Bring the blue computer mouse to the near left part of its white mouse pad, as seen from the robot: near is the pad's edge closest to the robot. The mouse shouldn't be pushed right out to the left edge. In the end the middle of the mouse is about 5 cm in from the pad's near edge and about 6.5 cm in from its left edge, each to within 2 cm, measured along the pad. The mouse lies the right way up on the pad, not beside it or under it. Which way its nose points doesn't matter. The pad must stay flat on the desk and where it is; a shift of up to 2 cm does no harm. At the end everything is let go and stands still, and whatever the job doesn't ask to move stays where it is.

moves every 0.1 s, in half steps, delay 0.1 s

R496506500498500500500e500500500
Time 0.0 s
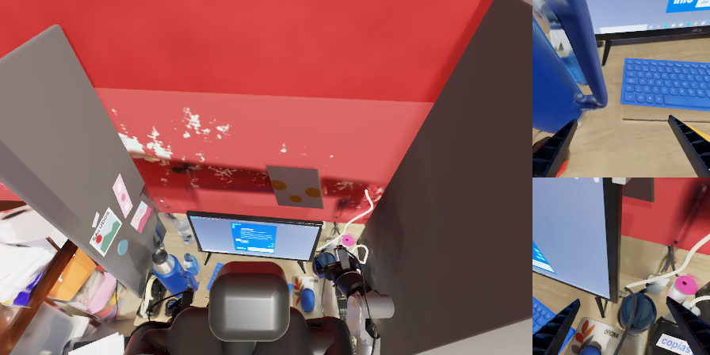C550 R564752360480556580596497526101e566740247 L432787333513559579599500484101e396718223

R484524498490502504500e502500504
R468548494482502506500e506500508
R454566489476502506500e508500510
R444584479468506508500e510500512
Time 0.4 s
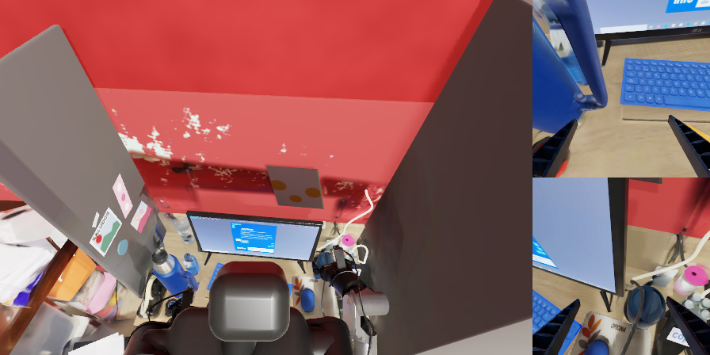C550 R560759359480563575597502524101e567740248 L432787333513559579599500484101e396718223

R438592471464508506500e512500516
R438594461464508502500e514498516
R443590453466510498500e514498514
R451584445468512494500e512498514
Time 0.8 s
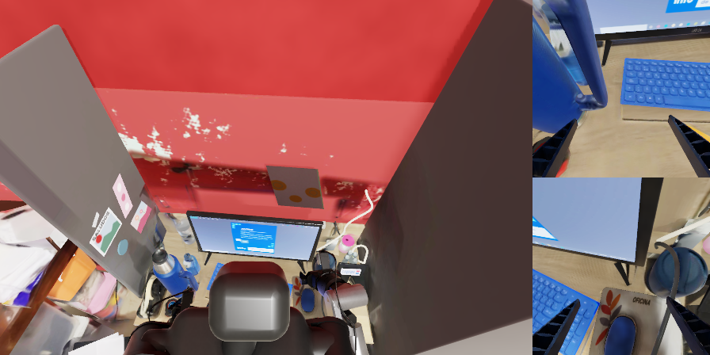C550 R550777353484579559599510514101e569740251 L432787333513559579599500484101e396718223

R457574443472514492500e512498512
R467564446478514490500e512498510
R475552450484510490500e510496508
R483540456488510490500e510496506
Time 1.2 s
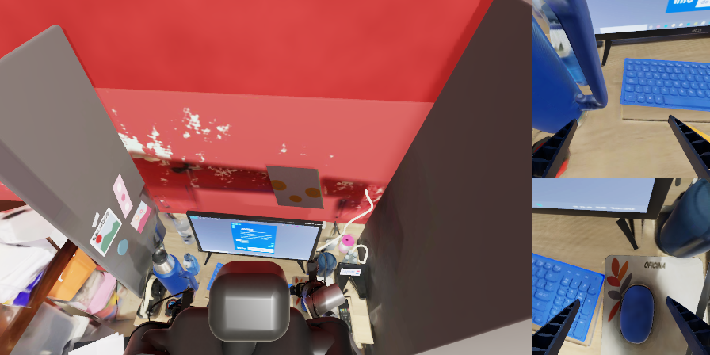C550 R543791342495589545600505501101e572740253 L432787333513559579599500484101e396718223

R488528466492508492500e506498508
R492516480496502494500e504500506
R498506492e502500504
hold
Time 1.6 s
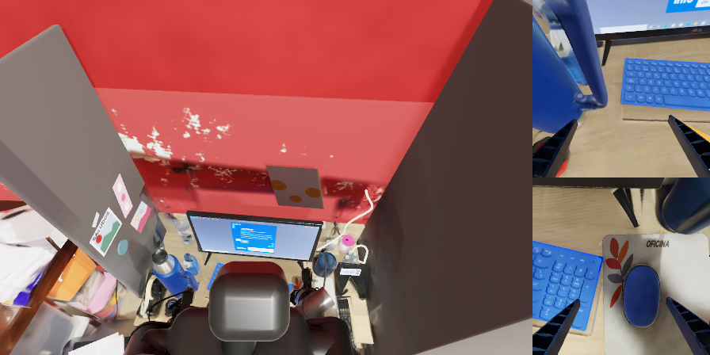C550 R541796336501591541600500496101e573739253 L432787333513559579599500484101e396718223

hold
hold
hold
R514518500496506498475
R528536500490512498475
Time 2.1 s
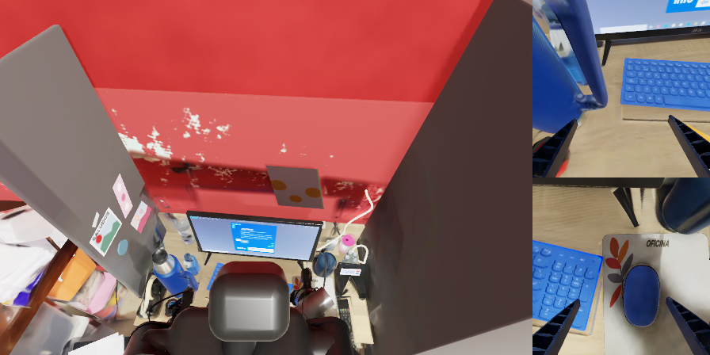C550 R541797336502591540600500496096e573739254 L432787333513559579599500484101e396718223

R532542500488514498485e516498526
R530540500488516498500e522494532
R522538500490512496500
R512536500490512498500
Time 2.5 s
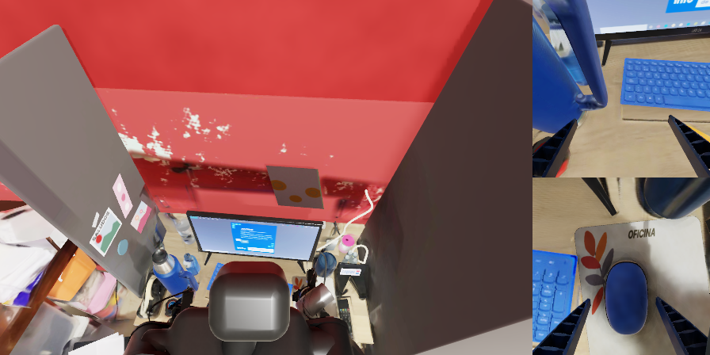C550 R547804336507594534599497486076e575739258 L432787333513559579599500484101e396718223

R504532500492508500500e504502526
R500526500496506500500e512496524
R500518500
R498512500
